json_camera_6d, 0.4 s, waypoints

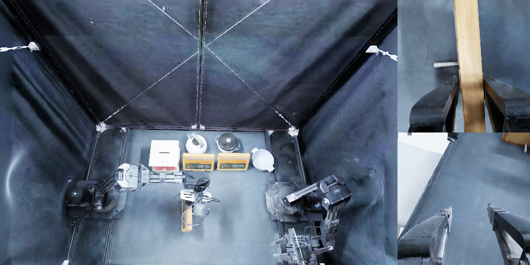R 339 527 1008, -93 25 26, -19 -96 22, 39. L -47 363 1086, -33 77 55, -93 -17 -32, 21. Camera 1235, 2 -45 -89
{"right": {"position": [0.339, 0.527, 1.008], "rotation": [-0.307, -0.155, -0.939, -0.195, -0.956, 0.222], "gripper": 0.039}, "left": {"position": [-0.047, 0.363, 1.086], "rotation": [0.150, 0.617, -0.773, -0.933, -0.170, -0.317], "gripper": 0.021}}

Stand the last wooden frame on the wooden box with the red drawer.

{"right": {"position": [0.339, 0.527, 1.008], "rotation": [-0.307, -0.156, -0.939, -0.196, -0.955, 0.222], "gripper": 0.040}, "left": {"position": [-0.089, 0.276, 1.065], "rotation": [0.534, 0.478, -0.698, -0.841, 0.209, -0.500], "gripper": 0.007}}
